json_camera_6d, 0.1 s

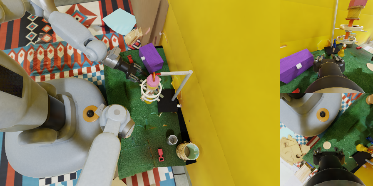R -74 181 765, 1 34 94, 58 -77 28, 72. L 38 -68 847, 81 44 39, -30 88 -36, 40. Camera 848, 0 -35 -94
{"right": {"position": [-0.074, 0.181, 0.765], "rotation": [-0.817, -0.540, 0.203, 0.576, -0.768, 0.278], "gripper": 0.072}, "left": {"position": [0.038, -0.068, 0.847], "rotation": [0.500, -0.178, -0.848, -0.305, 0.880, -0.365], "gripper": 0.040}}

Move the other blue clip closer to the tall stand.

{"right": {"position": [-0.074, 0.181, 0.765], "rotation": [-0.818, -0.538, 0.202, 0.575, -0.770, 0.277], "gripper": 0.072}, "left": {"position": [0.032, -0.065, 0.850], "rotation": [0.598, -0.273, -0.754, -0.070, 0.919, -0.388], "gripper": 0.042}}
